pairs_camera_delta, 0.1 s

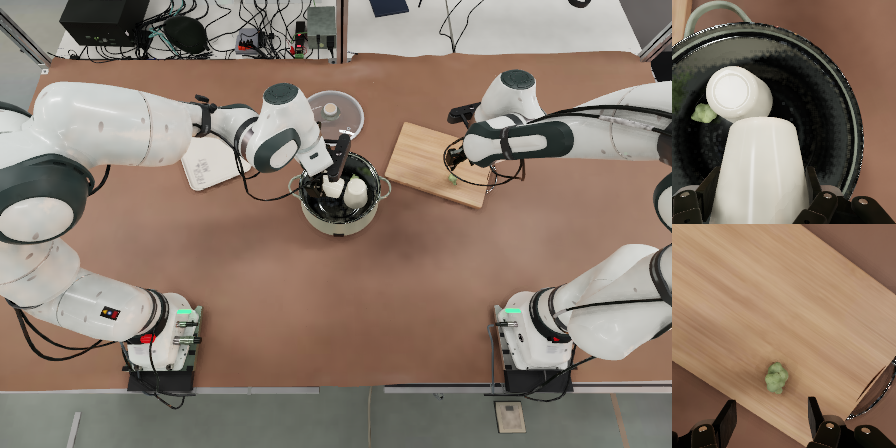R 389 -183 1042, 1 35 94, 96 -25 9, 63. L -28 -114 974, 23 41 88, -30 89 -34, 71. Camera 1037, -1 -35 -94

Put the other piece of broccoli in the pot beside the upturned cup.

R: position x=+0 y=+0 z=+0 rotation rx=+0.1 ry=+0.0 rz=+0.1 grip=-1 | L: position x=-2 y=+10 z=+18 rotation rx=-3.1 ry=+11.4 rz=-4.1 grip=-41
